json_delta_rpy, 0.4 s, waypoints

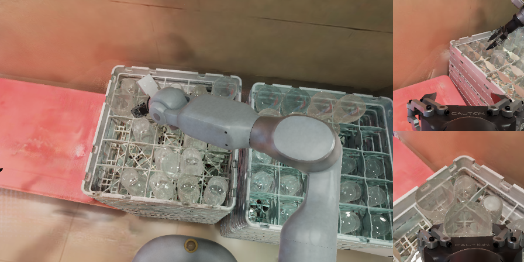R 588 207 803, 41 42 -81, 71 -70 0, 88. L 297 553 944, 68 -43 -59, -50 -86 5, 101. Camera 168 -29 1667, 36 5 -93, 13 -99 0

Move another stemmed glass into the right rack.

{"right": {"position": {"x": 8.7, "y": -1.9, "z": 162.0}, "rotation": {"roll": 0.4, "pitch": -0.4, "yaw": -0.2}, "grip": 0.73}}
